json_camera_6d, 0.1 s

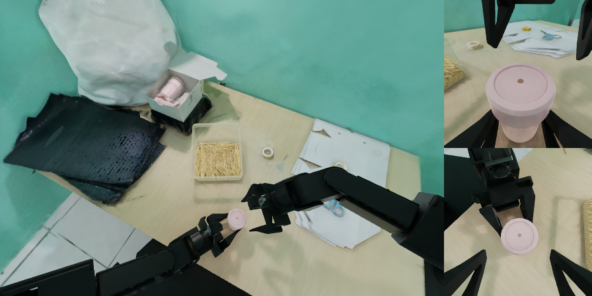R 74 179 532, -68 49 55, -22 -84 49, 75. L 36 219 584, 83 -31 47, 52 74 -42, 46. Base. Camera 645, 0 -50 -87
{"right": {"position": [0.074, 0.179, 0.532], "rotation": [-0.702, -0.216, -0.679, -0.215, -0.844, 0.491], "gripper": 0.075}, "left": {"position": [0.036, 0.219, 0.584], "rotation": [0.224, -0.592, -0.774, 0.518, 0.745, -0.420], "gripper": 0.046}, "base": [0.000, 0.000, 0.000]}

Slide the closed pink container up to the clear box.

{"right": {"position": [0.097, 0.189, 0.514], "rotation": [-0.715, -0.252, -0.653, -0.159, -0.850, 0.502], "gripper": 0.076}, "left": {"position": [0.034, 0.214, 0.578], "rotation": [0.222, -0.593, -0.774, 0.531, 0.739, -0.414], "gripper": 0.029}, "base": [0.000, 0.000, 0.001]}
